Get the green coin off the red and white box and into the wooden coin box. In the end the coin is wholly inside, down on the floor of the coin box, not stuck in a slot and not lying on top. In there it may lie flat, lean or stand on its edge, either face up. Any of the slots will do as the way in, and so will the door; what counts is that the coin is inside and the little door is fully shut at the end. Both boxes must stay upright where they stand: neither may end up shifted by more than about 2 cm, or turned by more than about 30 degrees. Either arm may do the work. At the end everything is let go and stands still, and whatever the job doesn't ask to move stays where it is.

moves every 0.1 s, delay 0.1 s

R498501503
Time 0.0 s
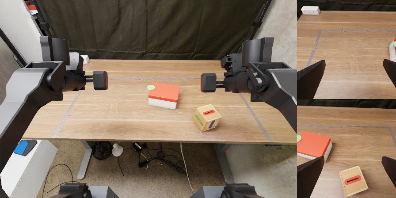C547 R568590351500564577600499501087 L443588351499562578600500502087

R494504512501499500500
R487507525503498499500
R478512536504497499500
R469516543505496499500
R460521547505495500500
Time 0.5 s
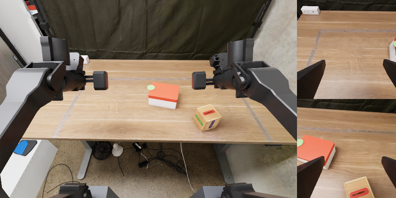C547 R559595363496560580600498506086 L443588351499563578600500502087

R452526548506495501500
R445531544507494501500
R439535538507494501500
R437539530506494502500
R438539523507495502500
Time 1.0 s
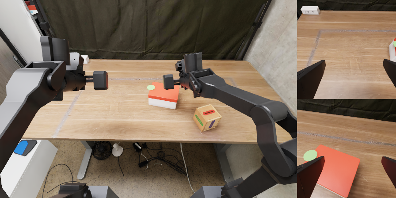C547 R531612384487552585599497517086 L443588351499563578600500502087

R441537514506495503500
R447534509505496503500
R457529503504496502500
R469521500504497502500
R483513499
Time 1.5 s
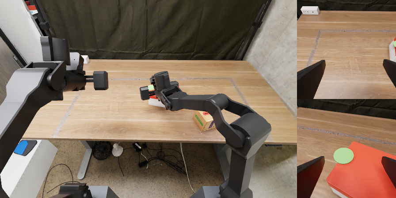C547 R508628387479545587597499525086 L443588351499562578600500501087

R493505500
hold
R502499501
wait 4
R500499502500500500495
R500499504500500500495
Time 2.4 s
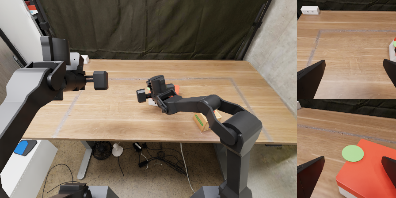C547 R505630387478543587597499525085 L443588351499563578600500501087

R500499505500500500490
R499498505
R500499504500500500495
R500499504500500500492
R499499504500500500490
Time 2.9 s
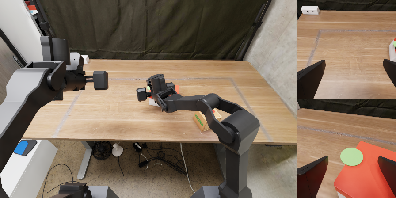C547 R505630389478543587597499525066 L443588351499563578600500501087

R499499505
R498499504
R499500503500500500494
R499500504500500500492
R499499505501500500495
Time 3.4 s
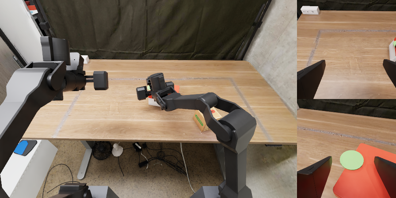C547 R505630391478543587597499524054 L443588351499563578600500501087

R499500504
R499501504
R500501503
R499500503
R498501503
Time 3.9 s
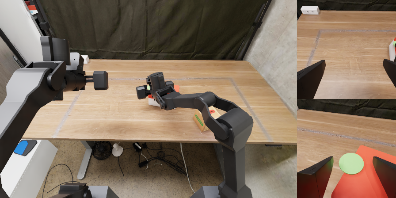C547 R504631393478543588597499524059 L443588351499563578600500501087

R499501505
R500502505
R500500503
R501501502
R500503502
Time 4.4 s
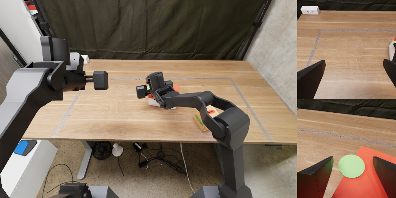C547 R504632394478543588597499524059 L443588351499563578600500501087

R500503503
R499504502
R499502501
R500502501
R501502501
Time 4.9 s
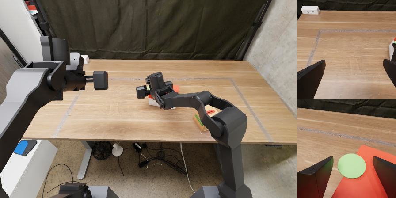C547 R504633395478543588597499524059 L443588351499563578600500502087

R501503500
R500503500
R500503501
R501504501
R500500500
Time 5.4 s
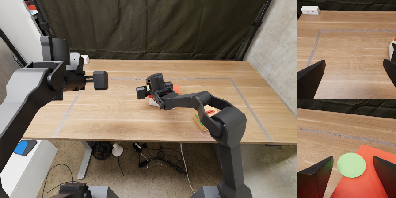C547 R504634395478542588597500524059 L443588351499563578600500502087

R500500500
R500502500
R501502500
R501502500500500500495
R500502499500500500495
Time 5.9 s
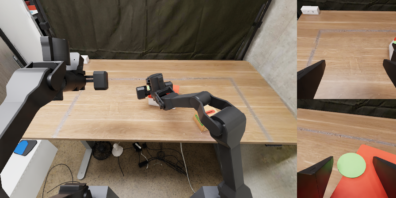C547 R504634396478542588597500524056 L443588351499563578600500502087

R500502499500500499490
R499502499500500499490
R500501500500500500490
R499501499499499500490
R499502499499499500495
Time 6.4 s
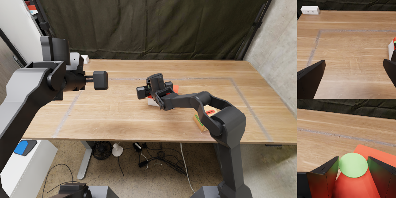C547 R504634396479542588597499524041 L443588351499563578600500502087

R499501500500500500490
R500502500500500500490
R501501500500500500495
R500501499500500500490
R500502499499500499495
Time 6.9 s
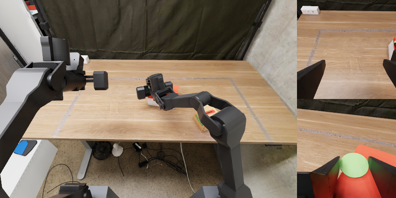C547 R504634396478542588597499524039 L443588351499563578600500502087

R500502500499500500495
R500500500500500500495
R499501499500499500505
R501503500
R500502500
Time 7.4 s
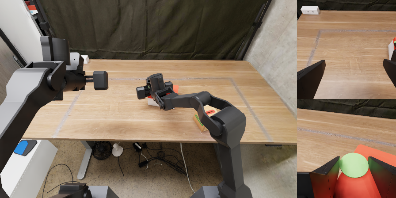C547 R504634396478542588597499524039 L443588351499563578600500502087

hold
R501503499
R501502500
R501502500
hold
R499502499
hold
R500502499
hold
hold
hold
R500502499
hold
R501502500
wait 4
R500491500499501501500
R501481501499502502500
R501472501498503506500
R503464502498504510500
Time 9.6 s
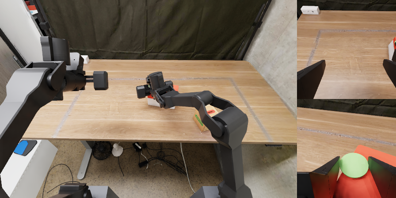C547 R504630395479544587597502523039 L443588351499563578600500502087

R503469500498504511500
R502477499498504509500
R501486500499503505500
R499491501
R499497500
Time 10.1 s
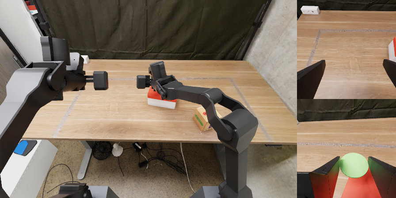C547 R505621396479545587598514516039 L443588351499563578600500502087

R500496501
R500497500
R500496501
R500498501
R499497501
R499496501
R498495501
R500497501
R500496501
R500496501
R500496501
R500495501
R500496500
R499495500
R499497500
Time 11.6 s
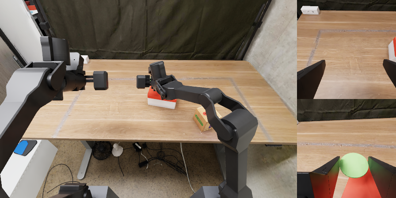C547 R505621395479545587598514516039 L443588351499563578600500502087

R500496501
R500495501
R500497501
R500497501
R499495501
R500497501
R501496501
R500496501
R501495501
R499495501
R499495501
R499496500
R503496500500501503500
R506497500498502505500
R510497500497504507500
R513498500496505509500
R515499499494507511500
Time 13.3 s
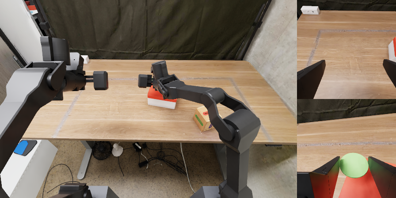C547 R509621395480547586597522510039 L443588351499563578600500502087

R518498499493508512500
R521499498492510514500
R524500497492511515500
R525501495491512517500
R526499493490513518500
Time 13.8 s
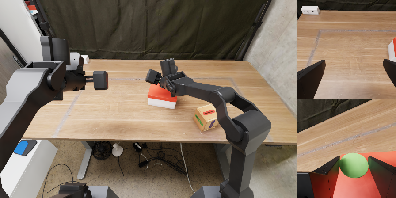C547 R518622394484555582590542490039 L443588351499563578600500502087

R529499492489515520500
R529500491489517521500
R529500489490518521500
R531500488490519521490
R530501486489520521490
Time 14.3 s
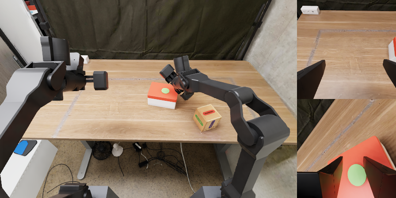C547 R533624389488565575564563456029 L443588351499563578600500502087

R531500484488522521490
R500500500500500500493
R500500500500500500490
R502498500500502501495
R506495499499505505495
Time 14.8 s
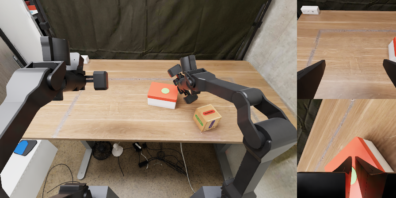C547 R541625384490572569541566437006 L443588351499563578600500502087

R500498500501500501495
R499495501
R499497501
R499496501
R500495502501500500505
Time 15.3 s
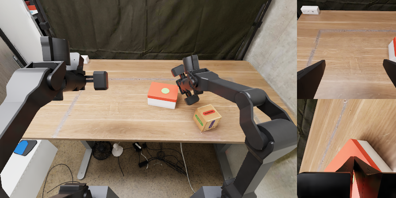C547 R541625384489571569543566438000 L443588351499563578600500502087

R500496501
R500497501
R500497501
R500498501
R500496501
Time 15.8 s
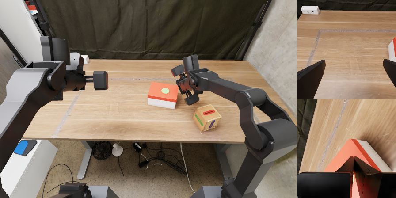C547 R541625384489572569543566438000 L443588351499563578600500502087

R500496502
R497495502503498497514
R494491502505494494509
R493492502506491489513
R491495502508488487500
R490497502509488485517
R489498501509487485506
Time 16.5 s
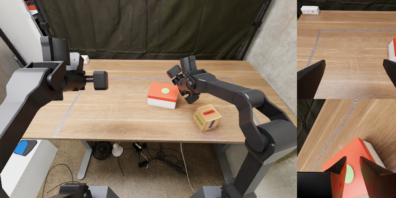C547 R537624385489567574563562453019 L443588351499563578600500502087

R490498500509488485514
R490499500509489485507
R490500499509489484513
R490499499509489485507
R494499499505493491506
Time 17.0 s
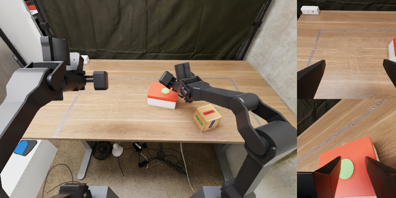C547 R532625384489559580585547477042 L443588351499563578600500502087

R495498499505494491508
R493498498506493489508
R494498499506494490505
R494499498506495491507
R496499499506495492507
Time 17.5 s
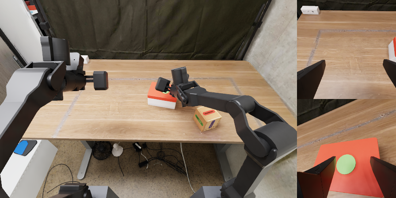C547 R530626383489555583593535489052 L443588351499563578600500502087

R495498498506494491505
R495497498504496493500
R497497499504497494500
R496497498504496494500
R497499498504496493500
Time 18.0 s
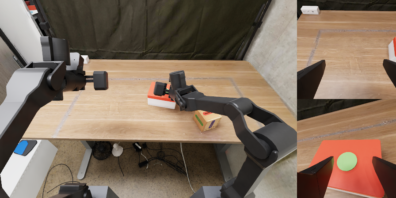C547 R528627382489551585597523499058 L443588351499563578600500502087

R496498498505496493500
R496497499505497494500
R496497498504497494500
R497498498504497494500
R496499498504496494500
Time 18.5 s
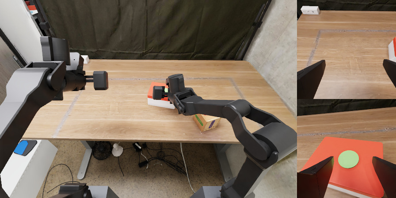C547 R526627381489547588599510507058 L443588351499563578600500502087

R497498498504496494500
R498497498504497494500
R497498498504497494500
R497498499503498496500
R499498500
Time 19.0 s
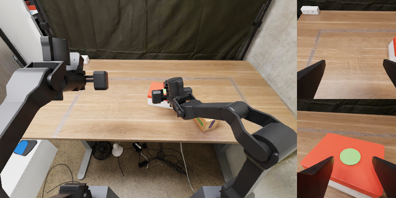C547 R525628380488543589599499514058 L443588351499563578600500501087

R500498500
R500498500
R500497501
R498497501
R500497501
R500496501
R499495501
R499497500
R500496501
R500496502
R499497501
R500496501
R500497501
R499497500
R499497501
R500497501
R500496501
R499496501
R499498500
R500497500
R500496501
R500496501
R499495501
R500496501
R500497503
R498497504
R499498505
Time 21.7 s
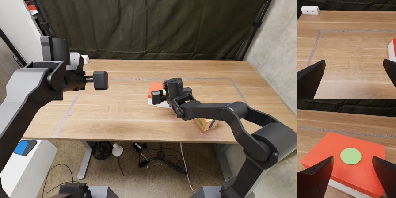C547 R525628380488544589599499514058 L443588351499563578600500501087

R499497506
R499499504
R500497504
R499498505
R499497506
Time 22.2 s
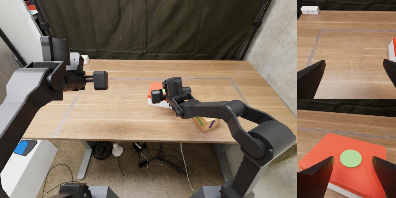C547 R524628382488544589599499514058 L443588351499563578600500501087

R498498506
R498498504
R499496504
R499498504
R499499505
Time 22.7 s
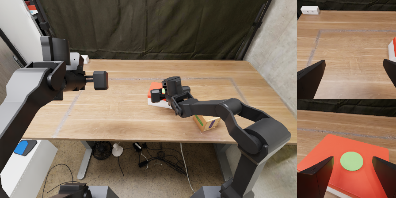C547 R524629383488544589599499514058 L443588351499563578600500501087

R498499505
R499499504
R499498504
R499498505
R500499505
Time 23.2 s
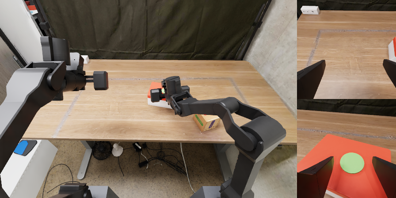C547 R524630385488544589599499514058 L443588351499563578600500501087

R499498505
R498498504
R499498504
R498499503
R499500504
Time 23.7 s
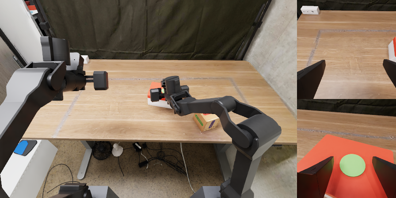C547 R523631387488544589599499513058 L443588351499563578600500501087

R499500505
R499498504
R498499503
R499499503
R500500504
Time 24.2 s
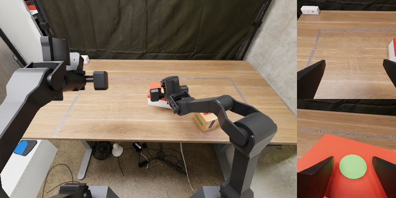C547 R523633388488544589599499513058 L443588351499563578600500502087

R499500503
R499500502
R500500502
hold
R499501501
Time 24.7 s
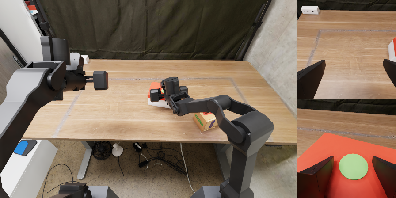C547 R523634389488543589599499514058 L443588351499563578600500502087

R499501501
R499503500
R500500500
hold
hold
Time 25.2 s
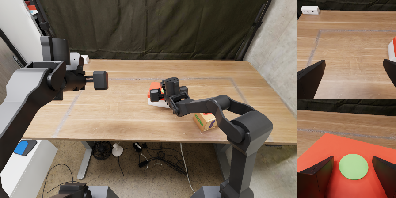C547 R523634389488542590599500514058 L443588351499563578600500502087

hold
R499500500500500500495
R500501500499500500495
R500500501500500500490
R502501500500500500490
R501500500500500500490
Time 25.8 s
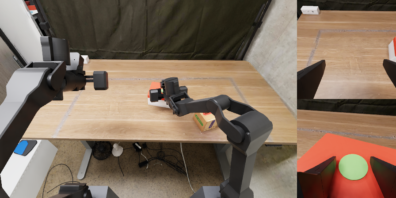C547 R522634389487542590599500514041 L443588351499563578600500502087

R502501501500501500490
R501501500500500500495
R501500501500500500490
R502501500500500500490
R503501500500501499495
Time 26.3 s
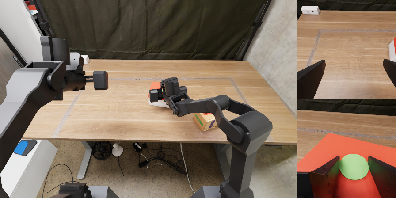C547 R522634389487542590599500515039 L443588351499563578600500502087

R502500500500501500490
R501499500500500500495
R500500501500500500495
R502500501500500500495
R501500500500500500505
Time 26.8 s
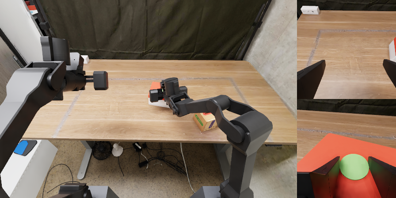C547 R522634389487542590599500514039 L443588351499563578600500502087

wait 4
R505490502497503504500
R508480503495505509500
R513477503494508514500
R515477502494510517500
R513483500494509516500
R514487500495509514500
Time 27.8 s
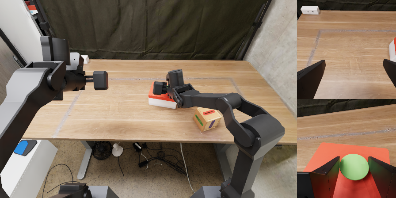C547 R529628389490551585598521498039 L443588351499563578600500502087

R510489500497506511500
R510491498496507511500
R510490498496508513500
R510490499497507511500
R510493498496507511500
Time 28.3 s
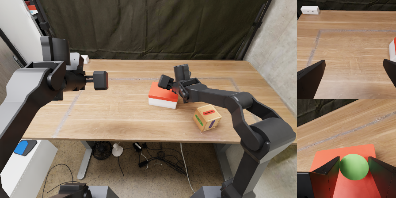C547 R535625388492557582591538482039 L443588351499563578600500502087

R512493497495508512500
R509493497497507511500
R510493497497508511500
R511495495496509512500
R508494496497508510500
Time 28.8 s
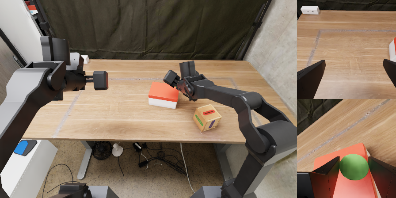C547 R540624386493562578579551466039 L443588351499563578600500502087

R509494496496508510500
R510493495496509512500
R508494496497508511500
R509495495497509510500
R511494495496510511500
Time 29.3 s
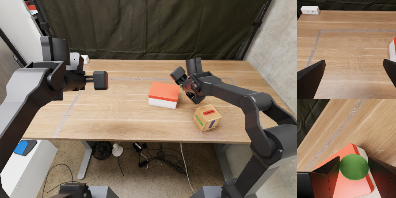C547 R545624383494567574564559452039 L443588351499563578600500502087

R509495495497508510500
R509495495497509510500
R509497493496510511500
R508496495497509509500
R509495495497509509500
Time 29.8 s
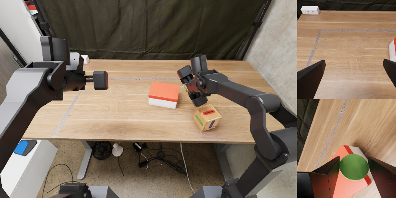C547 R550623380495572569542564436039 L443588351499563578600500502087

R510495494496510511500
R508495494497509510500
R508496494497509509500
R508496492497510510500
R507495494497509509500
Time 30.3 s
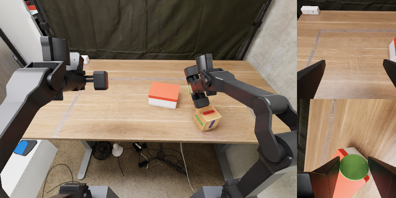C547 R554623376495576565521564426039 L443588351499563578600500502087

R507496493497510509500
R508495492497511510500
R507496494498509509500
R507497493497510509500
R508496492496511510500
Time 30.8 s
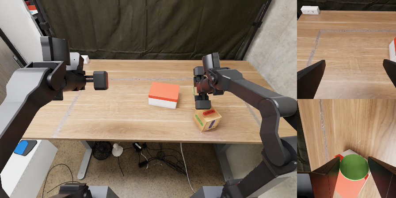C547 R558622372494579560500561420039 L443588351499563578600500502087

R507496494497510508500
R505497493497510508500
R506497491497512510500
R507497493498510508500
R507498492497510508500
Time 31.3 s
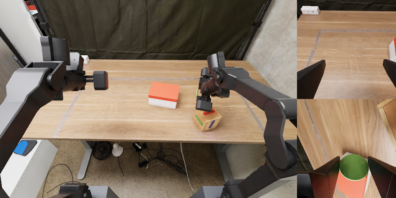C547 R562622368494583555473552419039 L443588351499563578600500502087

R506498490496511509500
R506497493497510508500
R505496493498511508500
R506497491497513509500
R505497492498510508500
